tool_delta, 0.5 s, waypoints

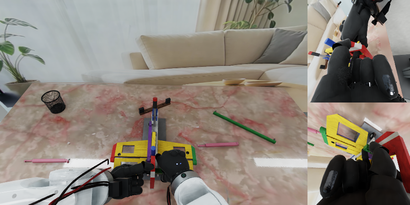R 36 577 220, -50 87 3, -9 -2 -100, 13, tips 7 -144 184, 13 -156 179, -26 -133 97, -14 -131 88, 7 -125 77. L -2 500 195, 94 -2 34, 2 100 2, 26, tips -43 131 192, -34 152 185, -41 124 94, -31 126 85, -12 122 85. Camera 689, 1 73 68, 100 -1 0

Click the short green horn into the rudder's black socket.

R502501488500499500511t496504503i498495503r500500500 L500500500500500500487t499501500i499501501r500500500l500500500
